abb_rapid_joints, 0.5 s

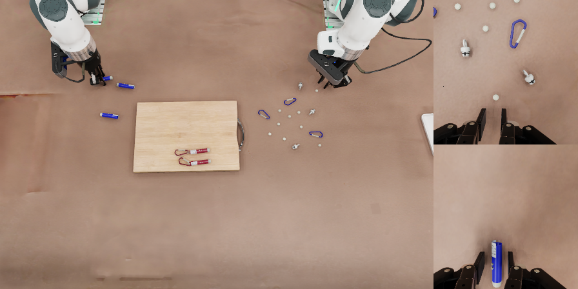R joints -1 4 23 -167 -10 172 109, 302 -376 12, 0 1 -100, -98 -21 0, 34. L joints -17 -1 -10 -169 -16 172 37, 317 381 35, 6 -8 -99, -77 -64 1, 23. Camera 872 23 1030, -32 0 -95, -1 100 0
T_ROB_R: MoveAbsJ [-0.9,4.4,23.3,-166.6,-9.6,171.7,109.3], vmax, fine, tool0;
T_ROB_R: g_MoveTo 34.1;
T_ROB_L: MoveAbsJ [-16.8,-0.9,-10.1,-168.9,-16.1,171.9,37.5], vmax, fine, tool0;
T_ROB_L: g_MoveTo 23.4;

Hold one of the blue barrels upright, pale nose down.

T_ROB_R: MoveAbsJ [-0.5,3.8,22.8,-166.6,-10.7,170.8,110.3], vmax, fine, tool0;
T_ROB_R: g_MoveTo 0.0;
T_ROB_L: g_MoveTo 22.9;
